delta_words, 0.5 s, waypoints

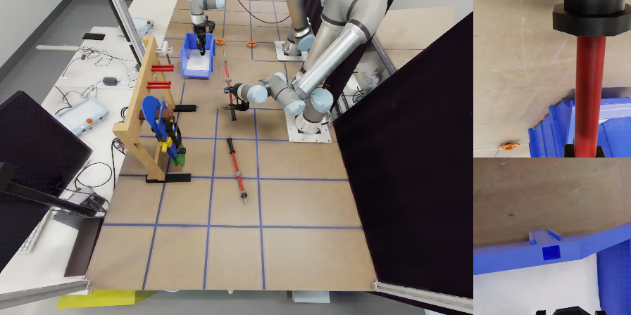R -197 768 1188, 3 99 -12, -14 -11 -98, 33. L -15 743 827, -41 56 72, -91 -22 -35, 13. Camera 914, 3 88 47, 100 -3 0

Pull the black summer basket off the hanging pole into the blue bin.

R left 22 down 15 away 31 tipaway 7 cw 3 tipleft 1 close 33 L right 0 tipaway 0 close 12
